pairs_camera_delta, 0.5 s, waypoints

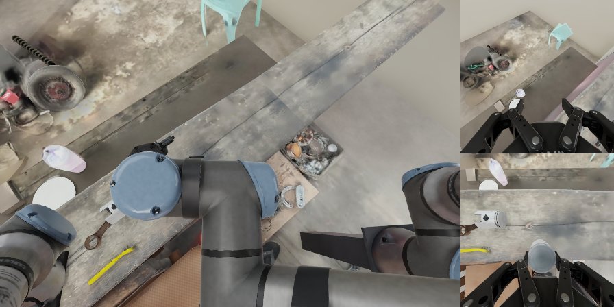R -128 102 533, -11 22 97, 77 -59 22, 58. L -571 -150 284, -2 -14 99, 100 -2 2, 88. Camera 646, 3 -32 -95

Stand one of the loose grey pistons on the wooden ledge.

R: position x=-53 y=-32 z=+56 rotation rx=+0.0 ry=-0.1 rz=+0.1 grip=-40
